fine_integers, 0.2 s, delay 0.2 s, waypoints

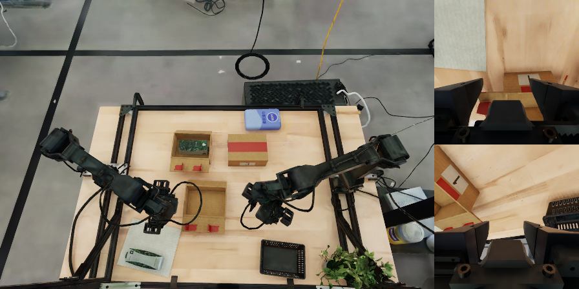R -133 -103 127, -31 38 -87, -53 -83 -18, 44. L -120 224 98, -2 -24 -97, 100 -10 0, 68. Camera -290 16 1059, 41 2 -91, 1 -100 -2
-13298,-10288,12665,-26825,7164,5887,4392,-12024,22395,9813,21946,19938,-2702,6754

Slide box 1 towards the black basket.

-15936,-15924,12705,-30893,1231,2970,2410,-6649,19078,8868,21462,20351,-2599,6814
